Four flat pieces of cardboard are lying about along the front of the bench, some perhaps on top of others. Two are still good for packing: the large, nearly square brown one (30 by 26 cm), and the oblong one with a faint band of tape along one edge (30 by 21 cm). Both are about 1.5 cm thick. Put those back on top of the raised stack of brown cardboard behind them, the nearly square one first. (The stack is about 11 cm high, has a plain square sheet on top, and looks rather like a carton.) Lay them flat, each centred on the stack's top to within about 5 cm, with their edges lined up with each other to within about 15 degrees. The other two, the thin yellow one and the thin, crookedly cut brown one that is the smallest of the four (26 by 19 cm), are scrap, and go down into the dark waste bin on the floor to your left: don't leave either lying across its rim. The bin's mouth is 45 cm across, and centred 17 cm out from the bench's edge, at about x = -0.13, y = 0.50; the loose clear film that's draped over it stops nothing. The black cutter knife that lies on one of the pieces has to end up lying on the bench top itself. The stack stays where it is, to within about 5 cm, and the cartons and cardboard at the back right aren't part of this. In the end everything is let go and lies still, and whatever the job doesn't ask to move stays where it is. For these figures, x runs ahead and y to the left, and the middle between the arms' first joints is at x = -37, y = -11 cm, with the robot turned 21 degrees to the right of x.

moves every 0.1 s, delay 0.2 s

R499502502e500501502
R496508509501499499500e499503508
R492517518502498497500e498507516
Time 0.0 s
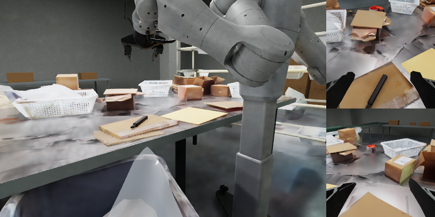C513 R635495559417526549550500586082e676508456 L479496436481557580597497525083e556499360

R486525526502497496500e496509524
R479532532503496495500e494511531
R471538537503494492500e492511537
R464543539504492489500e491510543
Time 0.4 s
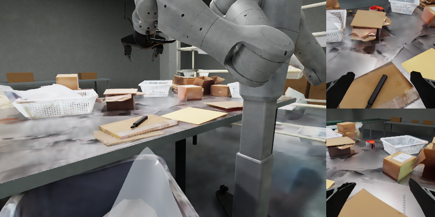C513 R631503567417529547548495588082e675510463 L479496436481557580597497525083e556499360

R458546539506489487500e489507547
R455549538506487483500e488504549
R456549536507486480500e488499551
R461547534509485477500e488495550
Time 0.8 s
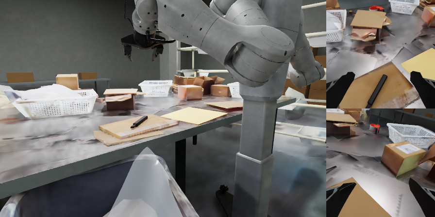C513 R617522582418542539534480592082e671513480 L479496436481557580597497525083e556499360

R469547532510484474500e488491549
R479543532511483472500e489487548
R491538531511483472500e490484545
R503532531510484472500e491482540
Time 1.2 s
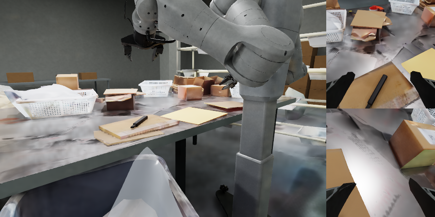C513 R604543596430565530502460592082e666511499 L479496436481557580597497525083e556499360

R514527530509486472500e493481535
R521519529509488474500e495481530
R525513526507490477500e497483524
R525508521505492481500e497485519
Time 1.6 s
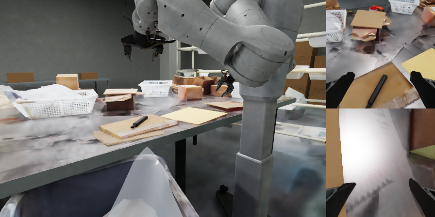C513 R607556608455585529465453581082e663504514 L479496436481557580597497525083e556499360

R521504516504494486500e498489513
R513502510502496491500e499493508
R505501505501499497500e500497504
hold
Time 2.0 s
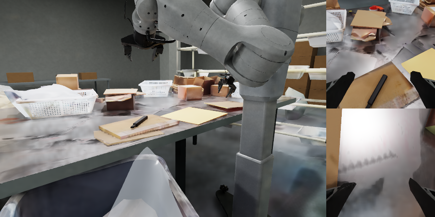C513 R616559616474591532445459573082e662499521 L479496436481557580597497525083e556499360

hold
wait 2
R500502500
R500503500
R500505499
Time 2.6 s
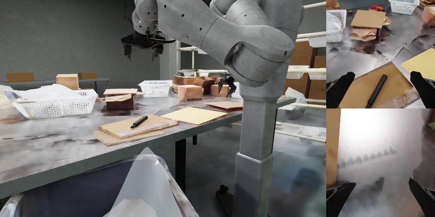C513 R616559617475591532445459572082e662498522 L479496436481557580597497525083e556499360

R500505499
R500505499
R499505500
R499505500
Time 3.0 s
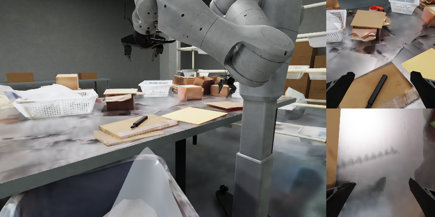C513 R617560617475591532445459573082e661499522 L479496436481557580597497525083e556499360

R499504500
R499504500
R498504500
R499504500
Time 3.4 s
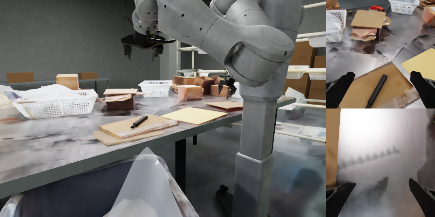C513 R617562617475591532445459573082e661499522 L479496436481557580597497525083e556499360

R499504500
R499504500
R498504500
R498504500
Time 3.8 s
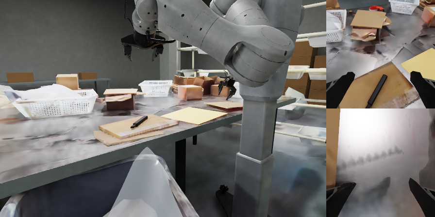C513 R617564617475591532445459573082e661499522 L479496436481557580597497525083e556499360

R498504500
R499504500
R500500500
R500500500
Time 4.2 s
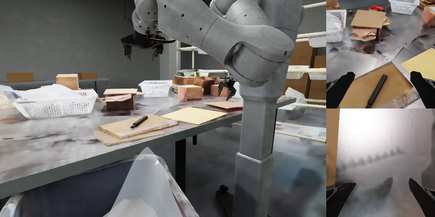C513 R617565618475591532445459573082e660499522 L479496436481557580597497525083e556499360

hold
hold
R503499495
R507498490
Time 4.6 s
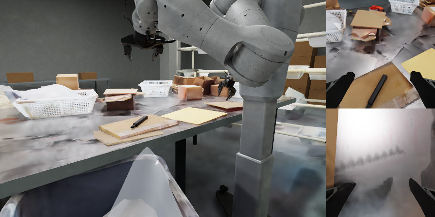C513 R617565618475591533445459573082e661499522 L479496436481557580597497525083e556499360

R509497488
R509497488
R509497488
R510497488
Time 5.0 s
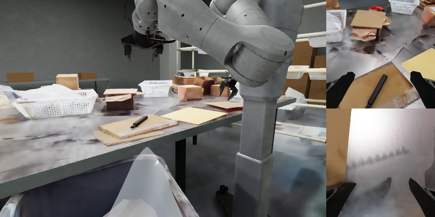C513 R619564614475591532445459572082e664500519 L479496436481557580597497525083e556499360

R510497487
R509498488
R509500488
R509501488
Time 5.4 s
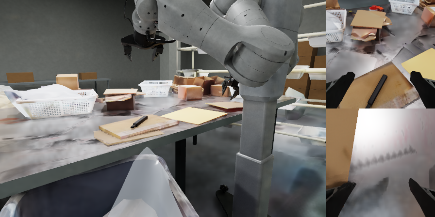C513 R623563610474591533445459572082e670500515 L479496436481557580597497525083e556499360

R510502487
R510503486
R510503486
R509503487
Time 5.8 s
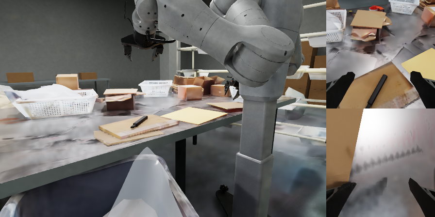C513 R626562606474591533445458572082e674500511 L479496436481557580597497525083e556499360

R509503487
R510502487
R510502486
R510502487
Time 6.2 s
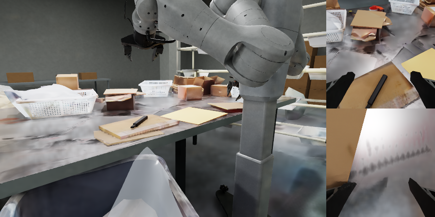C513 R630563601475591533445459572082e678500507 L479496436481557580597497525083e556499360

R509503487
R508503487
R505491490506500505500
R503479494513500510500
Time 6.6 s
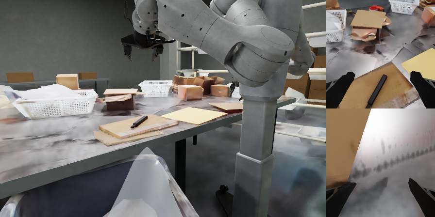C513 R634563596475591533445459572082e682499501 L479496436481557580597497525083e556499360

R514472482516500511468
R525470468516501511468
R531471460515501511481
R532470461515501511500
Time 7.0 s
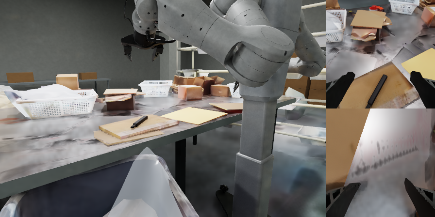C513 R637554591462579548452439563061e687500485 L479496436481557580597497525083e556499360

R532470462515501510500
R531470462515501510500
R531470462515501511500
R531470462515501511500
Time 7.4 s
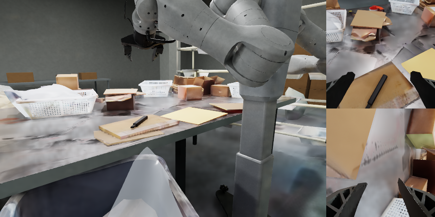C513 R648542576450559564465419547051e687498456 L479496436481557580597497525083e556499360

R520483477508501506500
R510497493e501493492
Re505495500
hold
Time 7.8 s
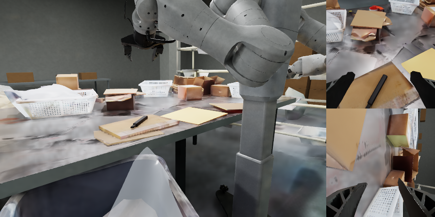C513 R658533565444542572475409534051e681495440 L479496436481557580597497525083e556499360

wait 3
R500501500e499500499
R502503500501500500500e499500499
R504505499502501500500e500499498
R505508497503501500500e500497497
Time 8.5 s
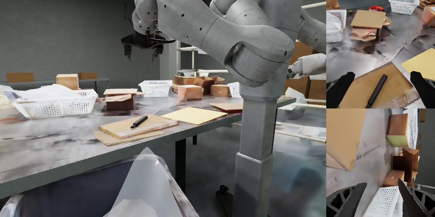C513 R658533565444542572475409534051e682494440 L479496436481557580597497525083e556499360

R506512495503500500500e501496496
R507515492503500500500e501496497
R507516489504499500500e501495496
R506517486504499500500e501494495
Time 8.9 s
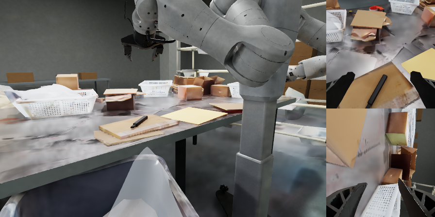C513 R660536564445538574476407529051e682493439 L479496436481557580597497525083e556499360

R505518482504498501500e501494495
R503518478504497501500e501494495
R501519473503496501500e501493495
R499518469502495502500e501493495
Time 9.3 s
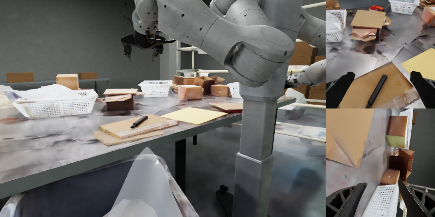C513 R662541558442531575476405521051e683491437 L479496436481557580597497525083e556499360

R498518466502494502500e501493495
R496516464501493503500e501494496
R495514463501493504500e501494496
R494512462500493504500e501494496
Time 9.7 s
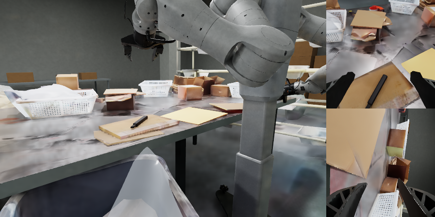C513 R661547546435526572477404514051e683488435 L479496436481557580597497525083e556499360

R495510463499493504500e501494496
R495507465499494504500e501494496
R496505469499495504500e501495497
R496504474499496504500e500496497
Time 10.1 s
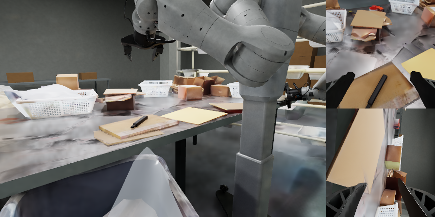C513 R659551531426521564482402510051e684486434 L479496436481557580597497525083e556499360

R498503481499497503500e500498498
R499502488e500499499
R500501495e500499499
hold
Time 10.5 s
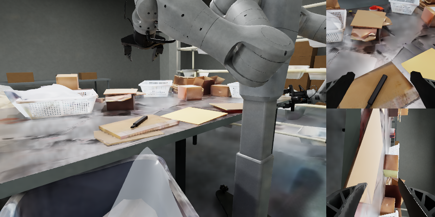C513 R657552522422517560486402510051e684485433 L479496436481557580597497525083e556499360

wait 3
R500506500501500501500
R499512500
R499516501501500502500
R500515501502500503500e506509515
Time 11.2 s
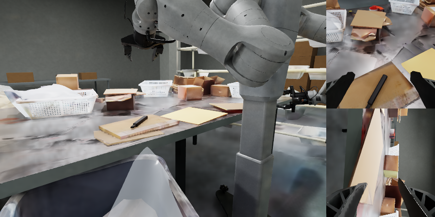C513 R657554520422517560487401510051e684485433 L479496436481557580597497525083e556499360

R500515501e507508516
R499516500500499502500
R499511501
R497510504501500502500
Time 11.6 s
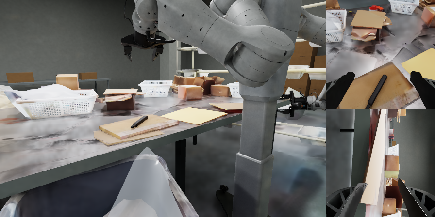C513 R657560520421513560490401508051e685489438 L479496436481557580597497525083e556499360

R494510506502500502500
R492512508503500502500
R492511508503500503500
R492511507502500503500
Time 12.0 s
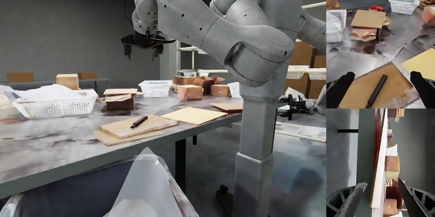C513 R656564522421510560492400506051e685493443 L479496436481557580597497525083e556499360

R491506509501500502500
R489502510501500502500
R488500511502500502500
R487500511502500503500e501504508
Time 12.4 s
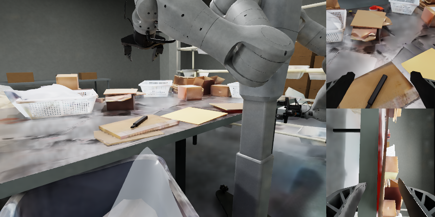C513 R652567524420505560496400503051e683498447 L479496436481557580597497525083e556499360

R488500510e501503508
R488502509501500501500
R491500508
R495500505501500501460
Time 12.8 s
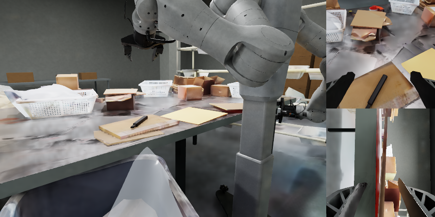C513 R647567528420502561499400501051e682500449 L479496436481557580597497525083e556499360

R499500502500500501460
R500500501500500500463
R500500501500500500483
R500499501500500500487
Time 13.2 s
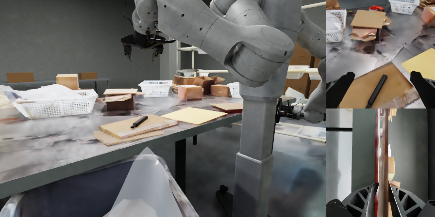C513 R646567529421500561500400500016e681501450 L479496436481557580597497525083e556499360

R500499501500500500487
R500499501500500500487
R494480504
R488461507
R474457512501498501490
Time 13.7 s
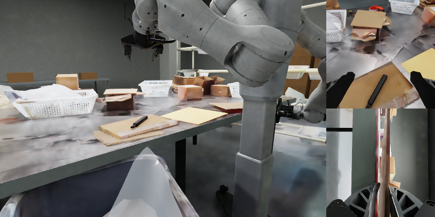C513 R645566530421501561500400501014e681500449 L479496436481557580597497525083e556499360

R464465516
R458467520501498500490
R458468520501498500490e495499493
R458466520502497501490e497501498
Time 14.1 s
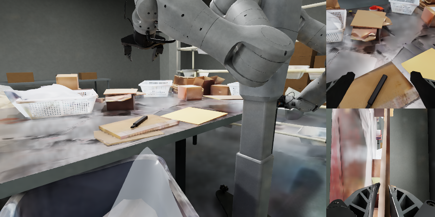C513 R634552535420501560500400502014e681496441 L479496436481557580597497525083e556499360

R457468518501497501490
R457468519
R457467520501498501490
R457467520502497501490e496511510
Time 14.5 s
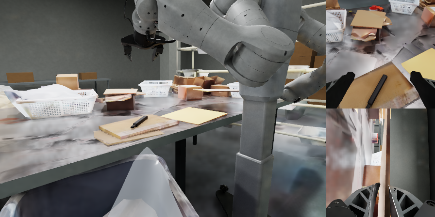C513 R617540543418502557499400501014e679497439 L479496436481557580597497525083e556499360

R457466520502497501490e496512514
R457468519
R457466520501498501490
R457466520501497501490
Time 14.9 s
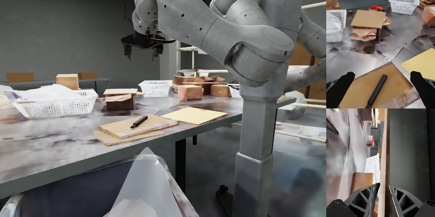C513 R601529551417502555499400501014e676502443 L479496436481557580597497525083e556499360

R457465520502497501490
R457466520502498501490
R457466519501498502490
R457466519501498502490
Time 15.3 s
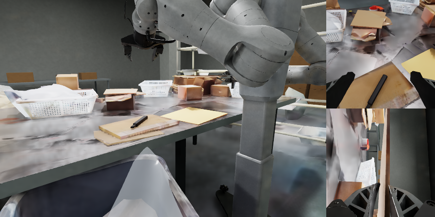C513 R584517559415502553499400501014e671510452 L479496436481557580597497525083e556499360

R457466520502497501490
R473477512
R491490504
hold
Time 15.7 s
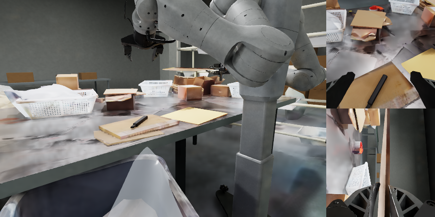C513 R568505566413500550500400500014e664517464 L479496436481557580597497525083e556499360

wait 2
R497502501499501501490e497501501
R489506505496501503490e491504504
R476510509494501506490e483508511
R462514512492501509490e474510517
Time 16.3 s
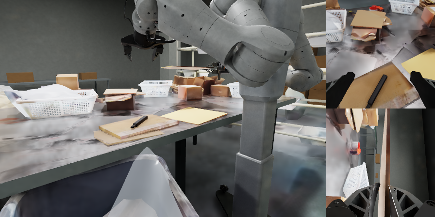C513 R565505567414500550501400501014e661518466 L479496436481557580597497525083e556499360

R446517511490500510490e467511521
R431519507488499510490e460510526
R417518500488497509490e454507530
R405516491490495506490e450503533
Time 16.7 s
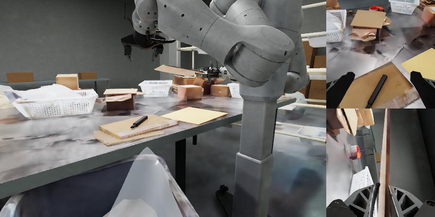C513 R549512571415497552512402514014e651521473 L479496436481557580597497525083e556499360

R398512483493494503490e447498535
R396509475496493500490e446492536
R400506469499492496490e447487535
R409503467503493493490e449482533
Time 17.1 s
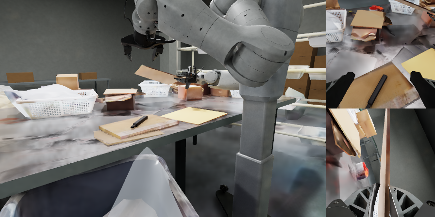C513 R511519567412498548517406529014e631522485 L479496436481557580597497525083e556499360

R421500469507495492490e452478530
R434499474511496491490e457475527
R447497482513497491490e462474523
R460494490514499492490e468475518
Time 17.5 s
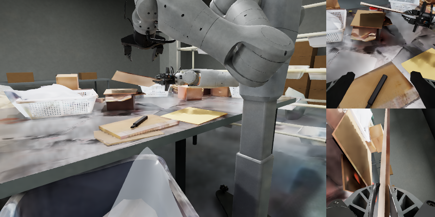C513 R477522554409505542506403525014e611515497 L479496436481557580597497525083e556499360

R471493496513500493490e475478514
R481493499510500495490e482483510
R489494501507500498490e489490506
R495497500503500499490e495496502
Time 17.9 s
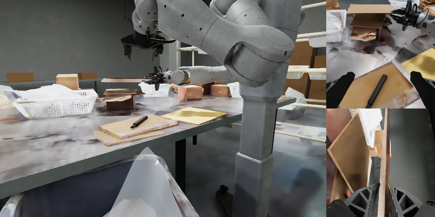C513 R463521550410508542495400507014e600506503 L479496436481557580597497525083e556499360

hold
R499498499
R499497499
R499497499
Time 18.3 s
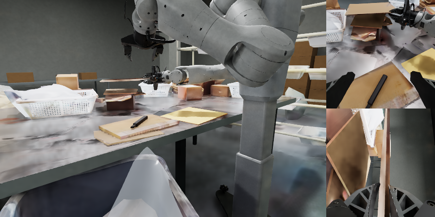C513 R461520551410508543493400503014e597504504 L479496436481557580597497525083e556499360

R499497500
R500498500
hold
hold
